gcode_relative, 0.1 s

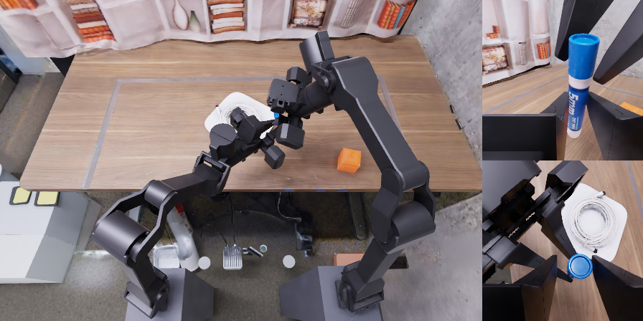R 394 -68 240, 30 44 -85, 95 -21 23, 32. L 401 -71 195, 61 -79 -3, -79 -61 -1, 13. Camera -23 29 775, 48 -1 -88, -1 -100 0

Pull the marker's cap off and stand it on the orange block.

T1 G91 G1 X0.6 Y0.4 Z0.2 A0.0 B0.0 C0.0 S8.3
T2 G91 G1 X0.6 Y0.7 Z-0.4 A0.1 B0.3 C0.3 S0.0
